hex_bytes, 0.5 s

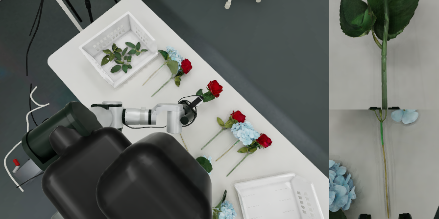R 99 914 -293, 43 90 8, -43 28 -86, 23. L 133 970 181, 39 87 32, 64 0 -77, 4. Camera 1056, 0 98 18, 100 0 0

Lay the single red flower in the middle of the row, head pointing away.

800800800800800800B947508079148417EE770FFF
